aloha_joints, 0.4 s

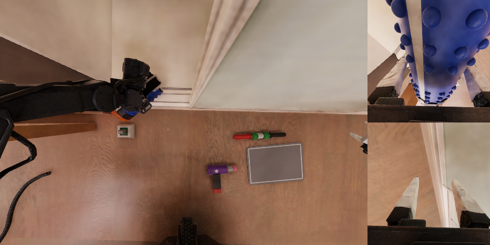R joints -56 126 -67 -61 52 -74, 310 -682 181, 48 -7 -88, 85 -24 48, 48. L joints -26 112 -104 11 41 39, 445 191 144, 21 26 -94, -74 -59 -32, 76. Camera 357 7 605, -3 0 -100, -1 -100 0
[-0.461, 1.950, -1.813, 0.197, 0.719, 0.677, 0.75, -0.971, 2.197, -1.163, -1.071, 0.908, -1.291, 0.47]

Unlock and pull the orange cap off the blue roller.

[-0.476, 1.929, -1.840, 0.320, 0.736, 0.471, 0.35, -0.907, 2.120, -1.013, -1.133, 0.935, -1.348, 0.42]
